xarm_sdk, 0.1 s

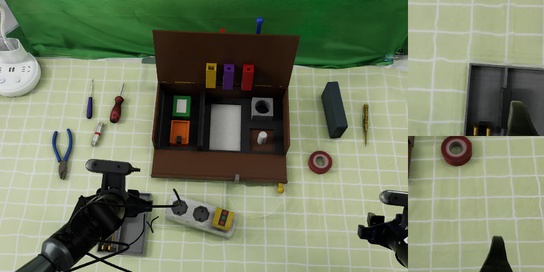R 249 -328 176, 57 1 -82, 1 -100 -1, 47. L 273 203 115, 43 3 -90, 2 -100 -2, 33. Camera 11 9 1027, 42 3 -91, 7 -100 0
right.set_servo_cartesian([248.5, -328.4, 175.7, -179.6, -34.7, 0.3])
right.set_gripper_position(403)
left.set_servo_cartesian([273.4, 202.6, 114.8, -178.5, -25.7, 0.7])
left.set_gripper_position(284)

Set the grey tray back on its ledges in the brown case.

right.set_servo_cartesian([249.1, -328.8, 173.6, -179.4, -34.2, 0.2])
right.set_gripper_position(413)
left.set_servo_cartesian([256.2, 212.5, 98.7, -178.9, -26.7, 0.5])
left.set_gripper_position(273)
